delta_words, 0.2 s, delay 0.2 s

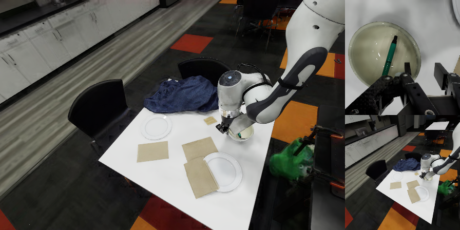R 197 695 486, 15 98 8, -89 18 -43, 40. Camera 791, -9 75 66, 99 12 0

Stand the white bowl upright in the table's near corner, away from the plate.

R right 6 down 27 away 3 tipaway 0 open 1
